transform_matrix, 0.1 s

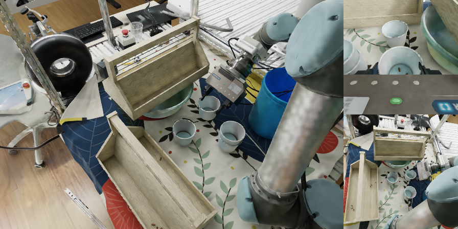R 446 -58 77, -1 80 -60, 100 -3 -5, 79. Camera 130 399 705, 47 -40 -79, -63 -77 1
matrix: 0.054 0.998 -0.009 0.446 0.601 -0.026 0.799 -0.058 0.797 -0.049 -0.602 0.077; gripper: 0.079

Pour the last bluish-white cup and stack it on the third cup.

matrix: 0.233 0.972 0.027 0.466 0.620 -0.170 0.766 -0.053 0.749 -0.162 -0.642 0.120; gripper: 0.037
